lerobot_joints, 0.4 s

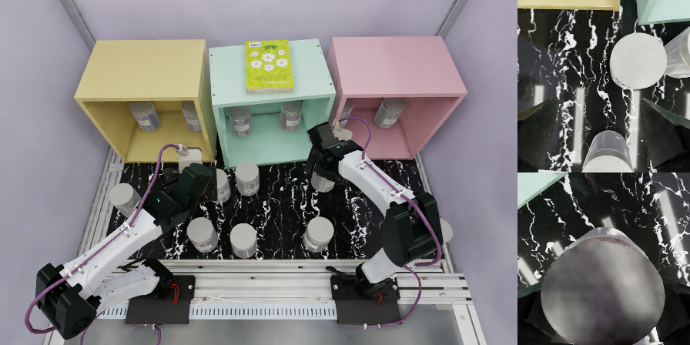R joints 23 92 70 -46 22 41, 336 -206 117, 46 -21 -86, -39 -92 1, 81. L joints -39 60 48 -35 -32 -26, 260 201 172, 79 6 -62, 3 -100 -5, 86. Camera -144 4 974, 49 1 -87, 0 -100 -1
{"right_j1.pos": 22.9, "right_j2.pos": 92.4, "right_j3.pos": 70.2, "right_j4.pos": -46.3, "right_j5.pos": 22.0, "right_j6.pos": 40.8, "right_grip.pos": 93, "left_j1.pos": -38.8, "left_j2.pos": 59.6, "left_j3.pos": 47.7, "left_j4.pos": -35.3, "left_j5.pos": -32.3, "left_j6.pos": -25.9, "left_grip.pos": 100}

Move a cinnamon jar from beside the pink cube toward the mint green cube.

{"right_j1.pos": 24.3, "right_j2.pos": 95.0, "right_j3.pos": 69.3, "right_j4.pos": -41.1, "right_j5.pos": 25.4, "right_j6.pos": 43.0, "right_grip.pos": 57, "left_j1.pos": -40.8, "left_j2.pos": 56.7, "left_j3.pos": 42.6, "left_j4.pos": -39.4, "left_j5.pos": -54.5, "left_j6.pos": -46.4, "left_grip.pos": 100}
